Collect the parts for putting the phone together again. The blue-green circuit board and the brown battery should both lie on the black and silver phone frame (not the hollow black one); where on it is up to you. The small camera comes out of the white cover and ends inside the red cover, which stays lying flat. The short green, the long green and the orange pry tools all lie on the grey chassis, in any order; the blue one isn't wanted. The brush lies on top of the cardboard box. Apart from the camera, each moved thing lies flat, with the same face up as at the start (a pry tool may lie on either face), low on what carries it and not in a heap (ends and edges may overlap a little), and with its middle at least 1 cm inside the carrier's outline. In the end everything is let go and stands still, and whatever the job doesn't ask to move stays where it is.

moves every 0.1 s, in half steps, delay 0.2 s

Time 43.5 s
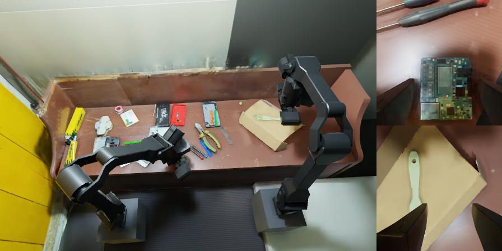C559 R590675367518598494485497401041 L489712335535592518548499412057

L500498500500500500460
L500500500500500500460
L500500500500500500460
L500500500500500500460
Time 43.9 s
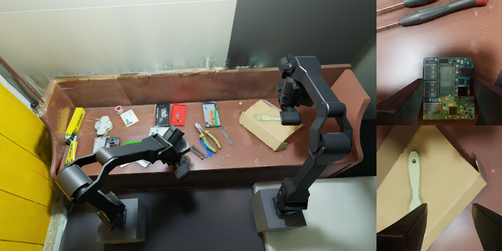C559 R590675367518598494485497401041 L489712335535592518548499412042

L500500500500500500460
L496476501
L490452502
L470434504502484500490
L450432507502468500490
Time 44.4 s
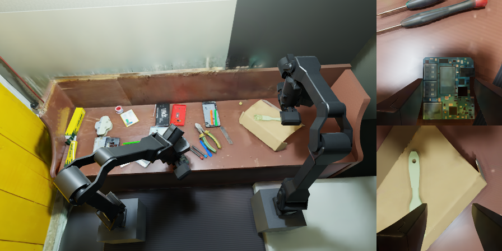C559 R590675367518598494485497401041 L488706335534592519549499413042

L464458504500476500490
L486486503500492500490
hold
hold
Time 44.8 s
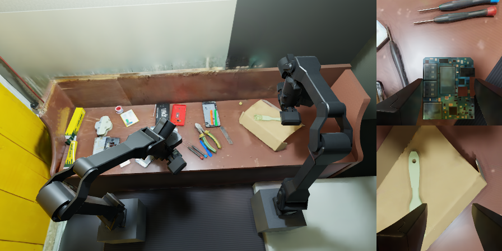C559 R590675367518598494485497401041 L482699336531592523560500420042

hold
L485504505500496500490
L446512518500488500490
L399526526500478500490
L370534522500472500490
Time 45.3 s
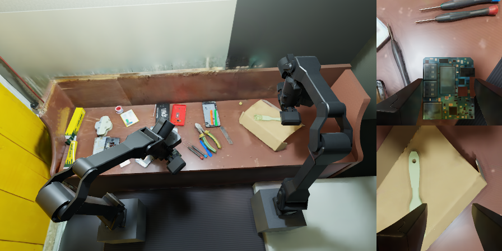C559 R590675367518598494485497401041 L475701339530592525565500424042

L367536508500470500490
L387532498500472500490
L429520495500482500490
L471508496500494500490
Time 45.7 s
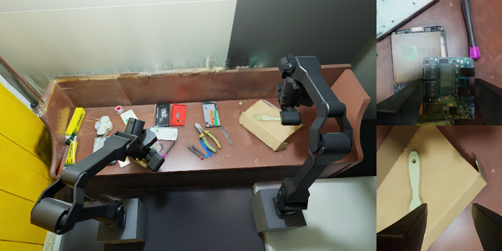C559 R590675367518598494485497401041 L453707341526592530577499436042

L495502497
hold
hold
hold
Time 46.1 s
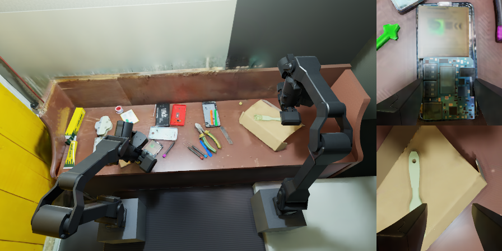C559 R590675367518598494485497401041 L450708340525592531579499438042

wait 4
L500504500500498502490
L500506498500496500490
L501508496
L499508496500494500490
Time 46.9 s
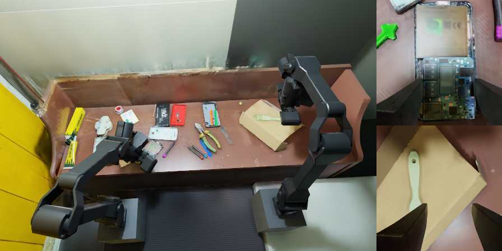C559 R590675367518598494485497401041 L450708340524592531579500439042

L501508496
L502504498
hold
hold
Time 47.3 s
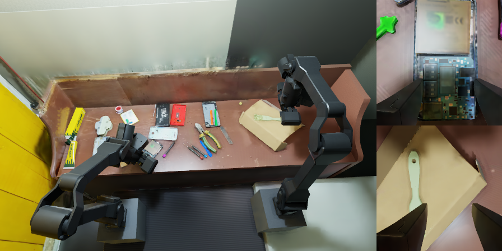C559 R590675367518598494485497401041 L450710339523592532581500442042

hold
L500498500500500500526
L500498500500500500526
L501482504500500500525
L502466508500500500505
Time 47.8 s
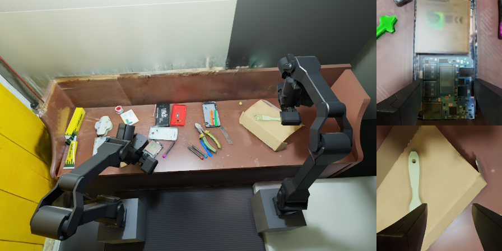C559 R590675367518598494485497401041 L450709339523592532581500442065

L507454523492486502500
L509448535486472501500
L505466525490476500500
L500490508496492501500
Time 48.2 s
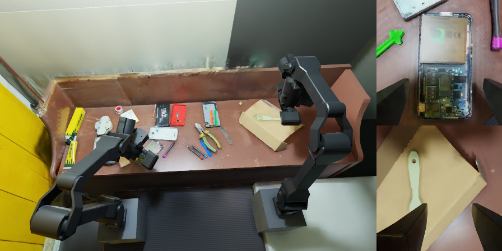C559 R590675367518598494485497401041 L451700344519594530587498451067

L500504498
hold
hold
hold
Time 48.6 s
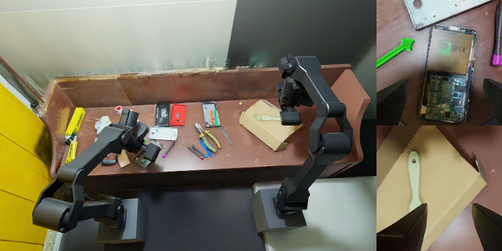C559 R590675367518598494485497401041 L451700345519594529588497452067

L501500504496496501500
L503496516492488500500
L509492531487478497500
L512494547481468498500
L514498558477460499500
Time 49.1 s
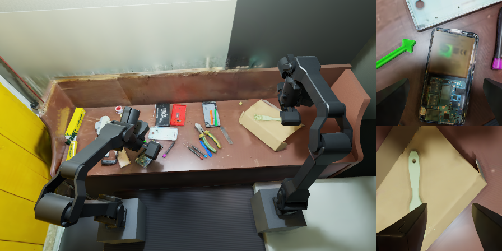C559 R590675367518598494485497401041 L452699348517595525591495459067

L518504566473452500500
L519512568474450502500
L520522567475450505500
L519530561477450507500
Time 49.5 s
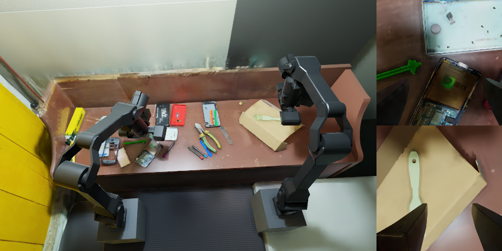C559 R590675367518598494485497401041 L455701362509599510599491495067

L518534555479454508500
L516532546483462508500
L511528532487472507500
L508518517493482504500
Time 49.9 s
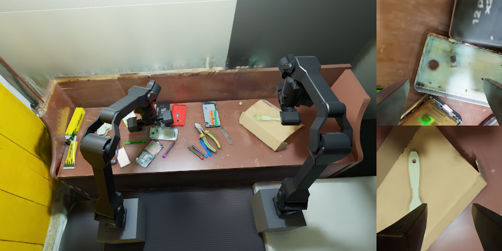C559 R590675367518598494485497401041 L458708372502600498597499525067

L504508507498492502500
hold
hold
hold
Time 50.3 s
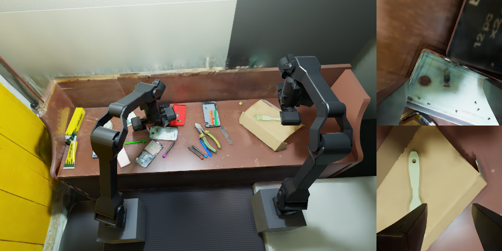C559 R590675367518598494485497401041 L459710373500600496595501531067

hold
L502504500500500500460
L502506500500500500460
L500508500500500500463
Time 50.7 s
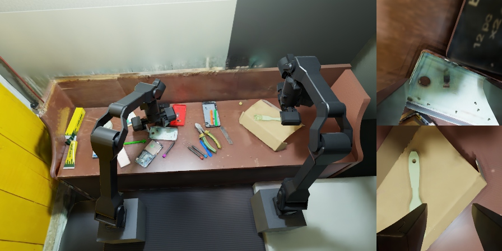C559 R590675367518598494485497401041 L459710373500600496595501531052

L500508500500500500485
L500510500500500500506
L500510500
L500510500
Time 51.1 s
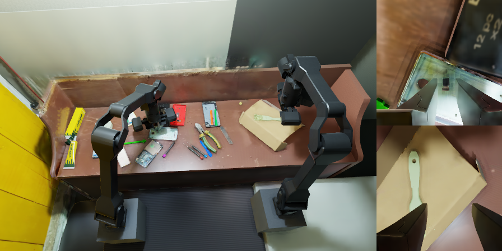C559 R590675367518598494485497401041 L459711373500600497595501530016

L500510500
L500510500
L500510500
L500500500
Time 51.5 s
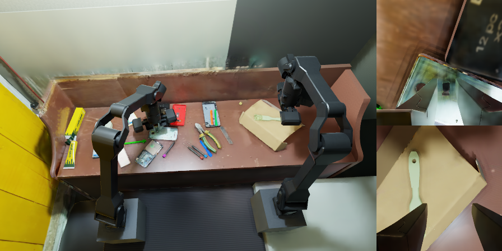C559 R590675367518598494485497401041 L459713373500600497595501530016

L500500500
L500500502
L500498500
hold
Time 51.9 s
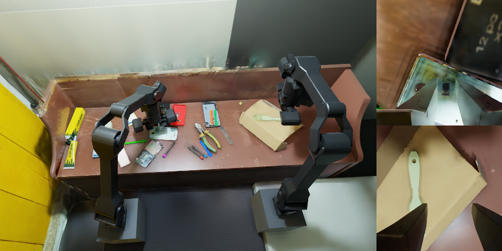C559 R590675367518598494485497401041 L459713373500600497595501530016

hold
L500500498500500500495
L500500498500500500495
L500502498500500500495
L500500500502500500495
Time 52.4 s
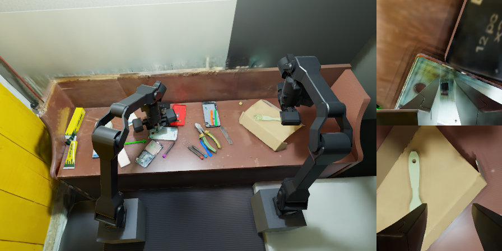C559 R590675367518598494485497401041 L459713373500600497595501530008

L500500500500500500495
hold
hold
hold
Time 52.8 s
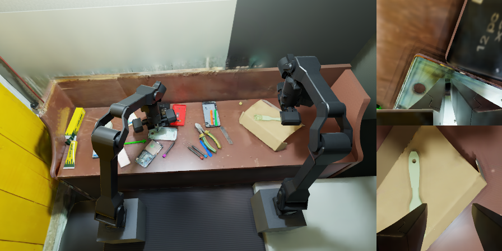C559 R590675367518598494485497401041 L459713373500600497595501530004

L503482503502500500506
L505462505
L518446519513508503500
L529440531526516507500
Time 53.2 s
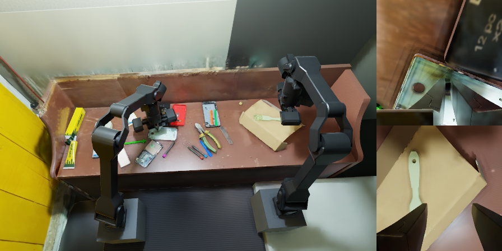C559 R590675367518598494485497401041 L460710374500600498595500530004

L521464524521512504500
L506486509508504500500
hold
hold
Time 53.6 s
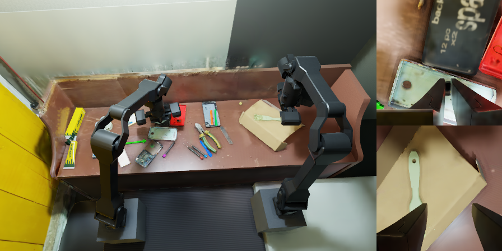C559 R590675367518598494485497401041 L463703378498600509597500523004

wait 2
L511504512504504501500
L538512543517512504500
L569520575532522507500
L590524587541526510500
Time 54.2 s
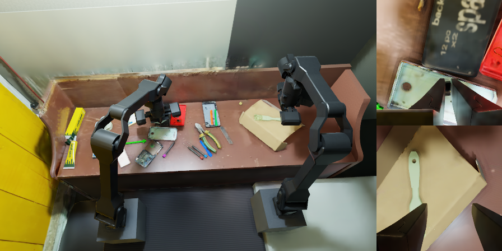C559 R590675367518598494485497401041 L468704383497599516598500518004

L590520577539524508500
L566510549526516505500
L529504520511506502500
L505500505
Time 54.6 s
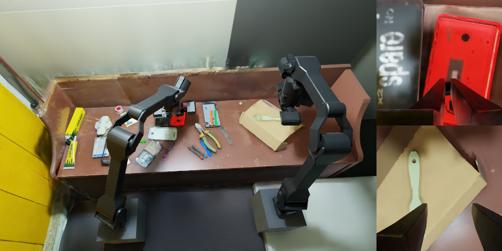C559 R590675367518598494485497401041 L483708395497593537600502504004

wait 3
L500502502
L500508502
L501510504500498500500
L499510504
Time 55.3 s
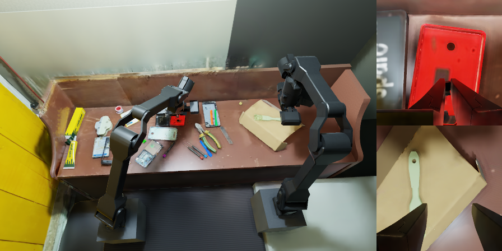C559 R590675367518598494485497401041 L483709396497592538600502504004

L500510502500498500500
L501508504
L500506502
hold
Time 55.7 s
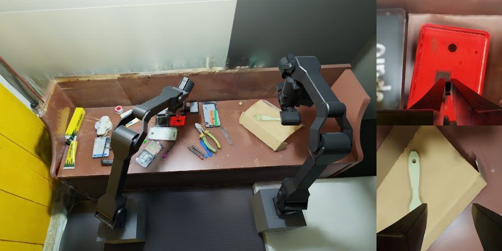C559 R590675367518598494485497401041 L483711396496593538600502505004

hold
hold
hold
L500498500502498500515
L500498500500498500515
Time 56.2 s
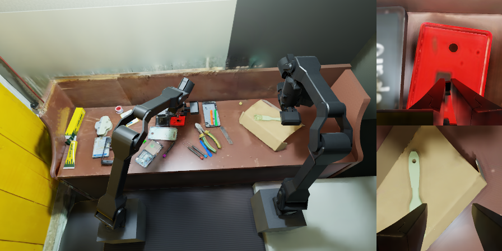C559 R590675367518598494485497401041 L483711396496593538600502505004

L497470497500500500510
L491446494
L473426477500484500500
L452420465500468500500
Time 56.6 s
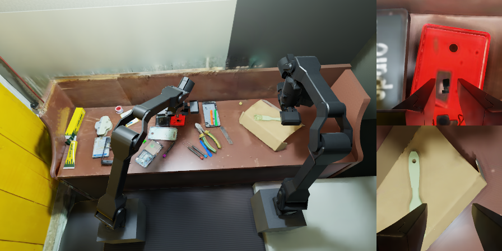C559 R590675367518598494485497401041 L482704395495592538600502507019

L468448474502474500500
L488482490502490500500
hold
hold
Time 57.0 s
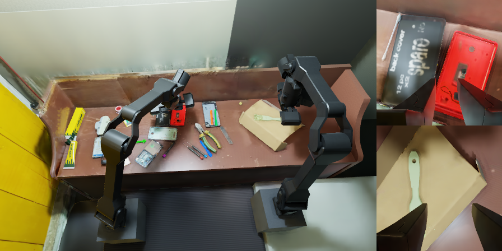C559 R590675367518598494485497401041 L476696392490592538598502520019

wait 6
L498502500
L491504496498492500500
L481508490496482499500
L472514485495472497500
L463520479495466495500
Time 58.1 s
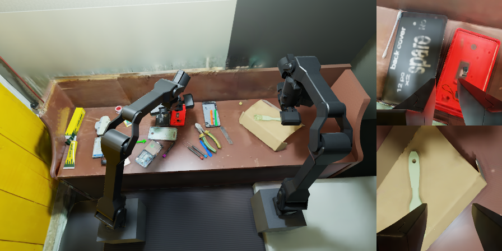C559 R590675367518598494485497401041 L475696390488593536597502525019

L456522475493458495500
L451522470493452495500
L446522467495448497500
L445524461496444499500
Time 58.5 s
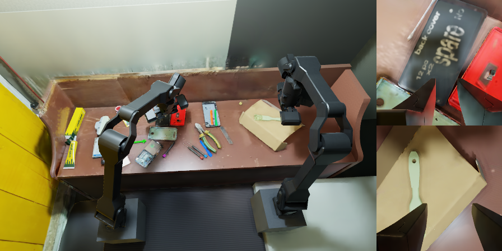C559 R590675367518598494485497401041 L465701385481594526584502555019

L440524458496442501500
L441522453496440501500
L443522451498440502500
L445518452499442504500
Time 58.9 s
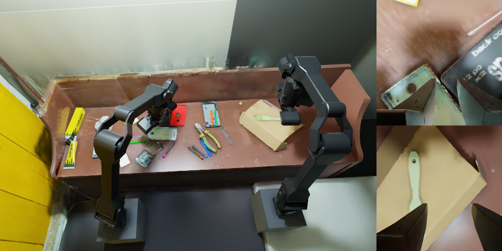C559 R590675367518598494485497401041 L453705376471595514555504584019

L447516454501444504500
L451512453501446506500
L455512454502450508500
L463510459502456508500
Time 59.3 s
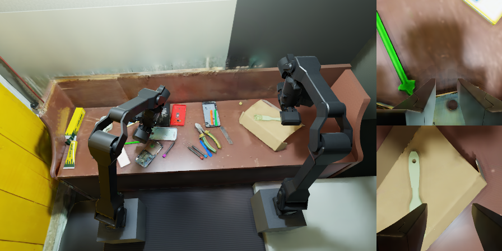C559 R590675367518598494485497401041 L443707367465593503523505597019

L468508464501462506500
L473504471501470506500
L481502479501478506500
L489502486501488504500
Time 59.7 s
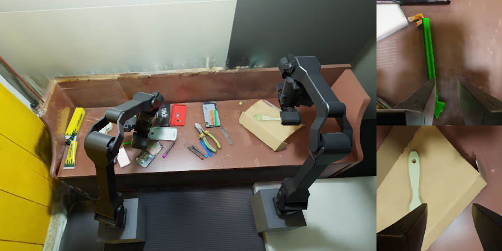C559 R590675367518598494485497401041 L436709359460591494494504600019

L495502495
hold
hold
hold
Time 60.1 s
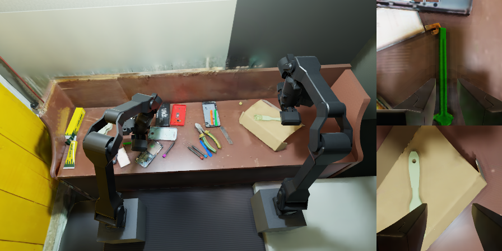C559 R590675367518598494485497401041 L435709358459591493490504599019

hold
L500504498
L499506496
L497508495
L499506496
L500504498
L500506500
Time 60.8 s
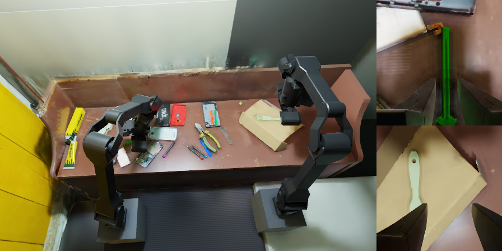C559 R590675367518598494485497401041 L435710357459591492490504599019

L500508500
L500510500
L500510498
L500510500
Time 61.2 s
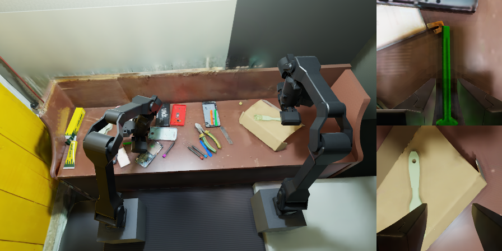C559 R590675367518598494485497401041 L435712357459591492490504599019

L500510500
L500500500
L500500500
L500500502
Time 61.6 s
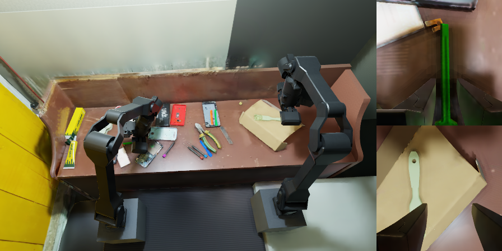C559 R590675367518598494485497401041 L435712357458591493491503600019

hold
hold
hold
L502500500502500500481
